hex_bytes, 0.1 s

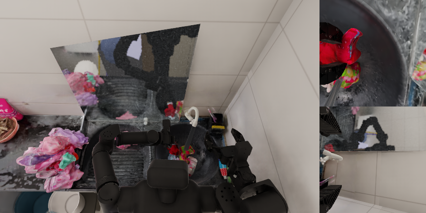R 277 782 372, -13 28 95, 99 -1 14, 105. L 119 1319 516, 27 94 22, 96 -27 -3, 38. Camera 1264, 2 85 53, 100 -2 0

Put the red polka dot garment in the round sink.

8008008008008008000007FC805891800800800FFF
